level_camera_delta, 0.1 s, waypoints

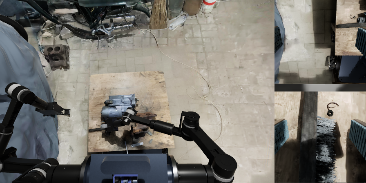R -293 1317 231, -59 81 5, -15 -17 97, 73. L -489 1025 251, 0 100 1, 100 0 5, 84. Camera 1346, -2 93 37, 100 2 0

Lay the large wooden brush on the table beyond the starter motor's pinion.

R498501499500500500460 L500500500
